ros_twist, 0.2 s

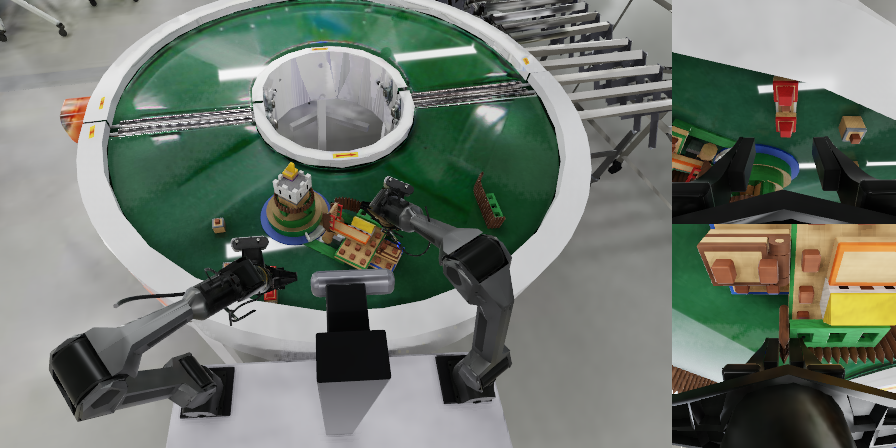R 400 -167 77, 39 -25 -89, 53 85 0, 10. L 210 166 123, 41 -1 -91, -4 100 -3, 51. Camera -181 28 920, 57 -4 -82, -5 -100 1

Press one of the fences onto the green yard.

right_twist: {linear: {x: 0.000, y: 0.000, z: 0.000}, angular: {x: 0.00, y: 0.00, z: 0.00}}
right_gripper: {position: 0.000}
left_twist: {linear: {x: 0.001, y: 0.001, z: -0.002}, angular: {x: 0.00, y: 0.00, z: 0.00}}
left_gripper: {position: 0.051}
